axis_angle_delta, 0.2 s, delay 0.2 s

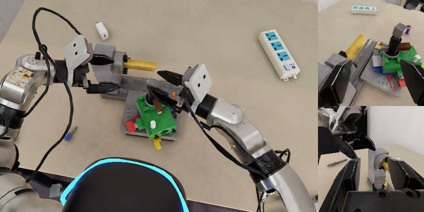R 335 51 240, 26 96 -2, 96 -26 -1, 39. L 348 162 207, 49 -76 -43, -84 -55 2, 70. Camera 46 -38 710, 44 13 -89, 28 -96 0

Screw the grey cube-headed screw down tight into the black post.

right position: 1.6 -0.8 -3.1; rotation: 0.01 0.01 1.00 22.4; gripper: 4.0
left position: 0.0 0.0 0.0; rotation: -1.00 -0.05 -0.03 0.1; gripper: 7.0
